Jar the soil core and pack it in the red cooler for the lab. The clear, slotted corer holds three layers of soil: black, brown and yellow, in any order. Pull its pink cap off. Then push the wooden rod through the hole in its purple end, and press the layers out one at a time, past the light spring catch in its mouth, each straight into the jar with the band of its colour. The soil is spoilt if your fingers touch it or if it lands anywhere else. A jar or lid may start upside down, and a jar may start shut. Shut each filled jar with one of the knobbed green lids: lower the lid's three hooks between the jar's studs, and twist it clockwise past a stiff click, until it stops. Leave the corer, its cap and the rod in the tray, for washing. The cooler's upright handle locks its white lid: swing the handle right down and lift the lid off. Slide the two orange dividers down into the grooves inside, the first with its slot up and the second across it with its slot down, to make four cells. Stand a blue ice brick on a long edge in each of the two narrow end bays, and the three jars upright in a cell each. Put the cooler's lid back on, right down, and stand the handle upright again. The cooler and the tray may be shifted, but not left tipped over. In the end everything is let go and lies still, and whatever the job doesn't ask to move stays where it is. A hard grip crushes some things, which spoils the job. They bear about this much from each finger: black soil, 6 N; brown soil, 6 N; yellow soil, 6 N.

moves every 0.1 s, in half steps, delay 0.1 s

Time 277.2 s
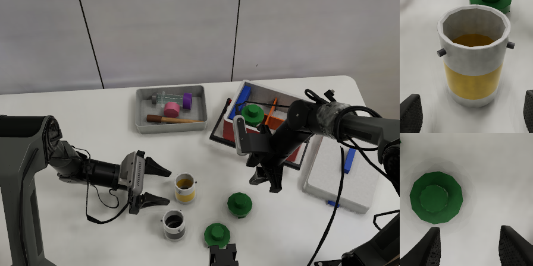C555 R530709365463593500491496600040 L481725365591542500501499400071

R495518467496482498500
R495516469496484498500
R496514474496486498500
R496514474496486498500
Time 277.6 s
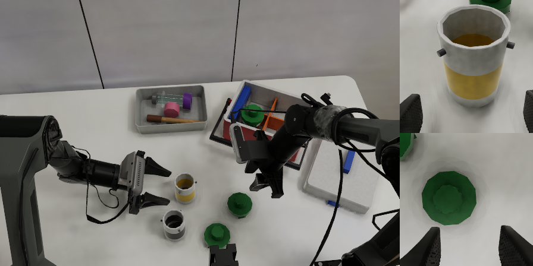C555 R530711361465593496482497598040 L481725365591542500501499400071

R496516474496486498500
R496514476496488498500
R498510482498492498500
R499506486
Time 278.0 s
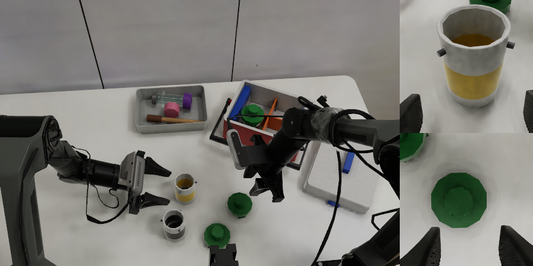C555 R529712359466594494478498597040 L481725365591542500501499400071

R499506488
R499506490
R499504490
R501504494
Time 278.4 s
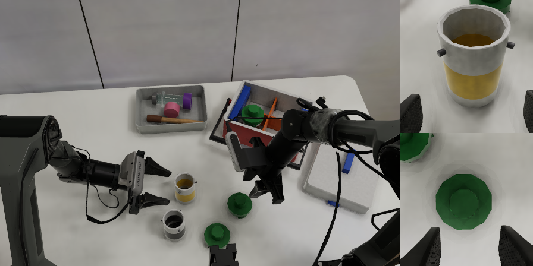C555 R529713358466594493477499597040 L481725365591542500501499400071

R500502496
hold
hold
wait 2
R490522497498500500512 L518508500
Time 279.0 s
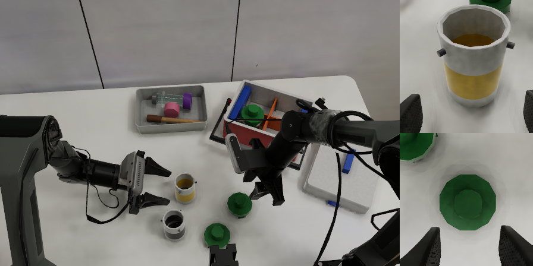C555 R529713357466594492476499597040 L481725365591542500501499400071

R482540494498502500512 L532514499
R478550494500504500506 L540518498
R482538498 L532518501
R484530500 L526518504
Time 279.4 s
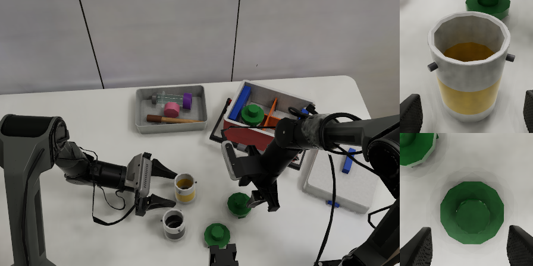C555 R527720356467594492476500597052 L486727364591542499500498400071

R488526503 L522516506
R490526501 L522514506
R490522501 L520514504
R492518501 L518512504
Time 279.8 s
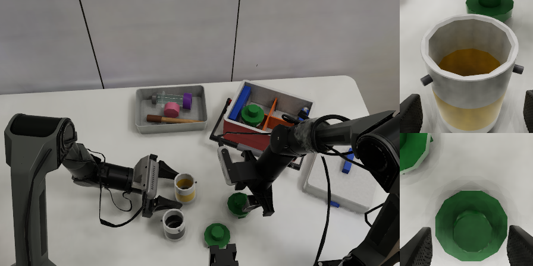C555 R525724356467594492476500597052 L489728364591542499500498400071

R492518499 L516512505
R492518499 L516512505
R494516499 L514512505
R496510502 L510510505
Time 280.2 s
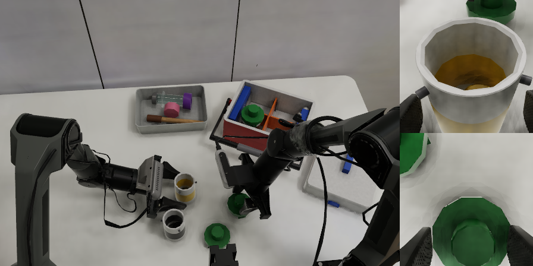C555 R524727355467594492477500597052 L492729364591542500500498400071

R498506502 L506508505
L504506504
L502506504
L502506502
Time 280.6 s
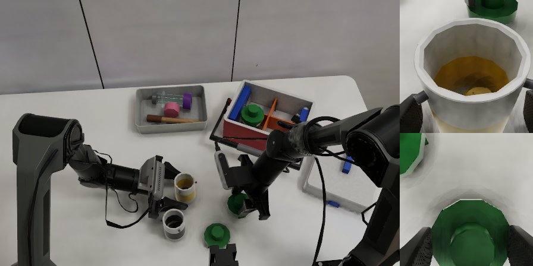C555 R524727356467594492477499597052 L492730364591542500500499400071

L502506502
hold
hold
hold
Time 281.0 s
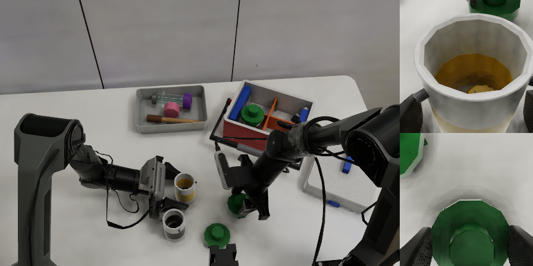C555 R523727356466594493477500597052 L492731364591543500501499400071

hold
R500500500500500500460 L500500500500500498460
R500500500500500500460 L500500500500500498460
R500500500500500500464 L500498500500500498460
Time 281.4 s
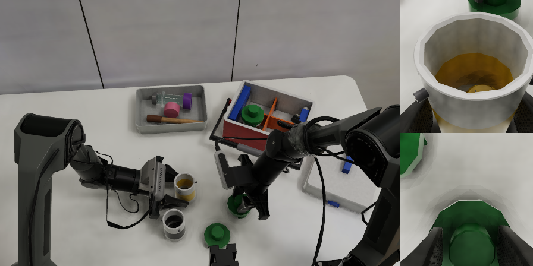C555 R523727356466594493477500597028 L492731364591543500501499400050

R500500500500500500473 L500498500500500498460
R500500500500500500474 L500498500500500498460
R500500500500500500474 L500498500500500500460
R496470500
